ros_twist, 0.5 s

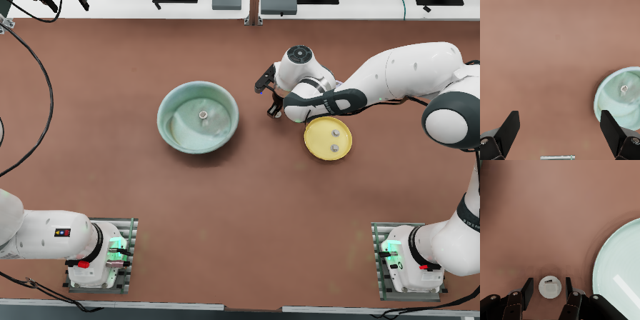R 507 -94 30, 5 8 -100, 80 -60 -1, 47. L 612 523 417, 3 -5 -100, 1 -100 5, 89. Camera -55 37 1038, 33 1 -94, 1 -100 -1

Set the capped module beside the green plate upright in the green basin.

right_twist: {linear: {x: -0.001, y: 0.000, z: -0.010}, angular: {x: 0.40, y: -0.31, z: 0.00}}
right_gripper: {position: 0.047}
left_twist: {linear: {x: 0.000, y: 0.000, z: 0.000}, angular: {x: 0.00, y: 0.00, z: 0.00}}
left_gripper: {position: 0.089}
